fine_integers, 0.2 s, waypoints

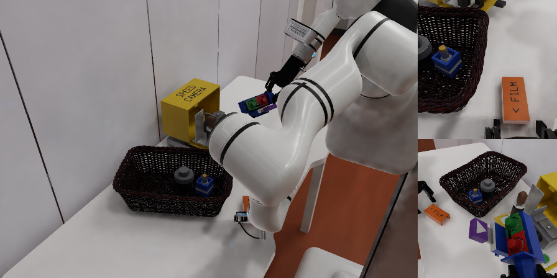R 292 -153 186, 34 55 -77, 90 -44 9, 28. L 179 184 29, 29 -51 -81, -87 -49 -1, 56. Camera -50 783 731, 42 -70 -58, -86 -51 0
29167,-15335,18579,-22710,-14716,-8928,2795,17913,18352,2910,23501,-13824,7670,5575

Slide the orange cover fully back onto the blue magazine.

29151,-15310,18572,-22708,-14730,-8933,0,18191,17949,2511,23507,-13811,7685,5578
